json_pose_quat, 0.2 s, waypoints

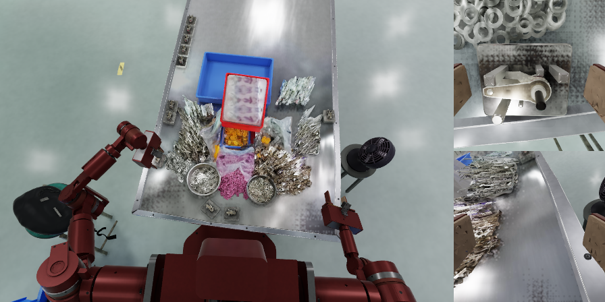R 330 -424 81, 91 -2 -41, -16 -93 -32, 74. L 480 350 35, -4 -17 -98, -97 24 0, 74. Camera 79 4 1167, 37 3 -93, 5 -100 -1
{"right": {"position": [0.330, -0.424, 0.081], "rotation": [0.093, -0.823, 0.158, -0.537], "gripper": 0.074}, "left": {"position": [0.480, 0.350, 0.035], "rotation": [0.070, 0.612, -0.786, 0.057], "gripper": 0.074}}

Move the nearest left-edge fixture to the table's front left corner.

{"right": {"position": [0.330, -0.426, 0.083]}, "left": {"position": [0.483, 0.351, 0.037], "rotation": [0.069, 0.611, -0.786, 0.061]}}
